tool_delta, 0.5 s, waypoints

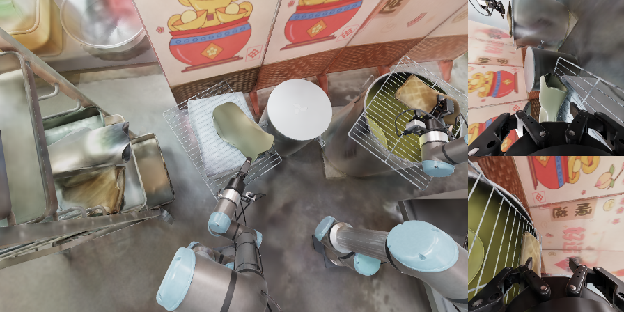R 827 729 392, 33 23 92, 13 -97 20, 85. L 111 917 170, 39 43 81, -19 90 -39, 88. Camera 1302, 6 97 22, 100 -6 0

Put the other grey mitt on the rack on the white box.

R706575496488578495499 L500500500500500500500
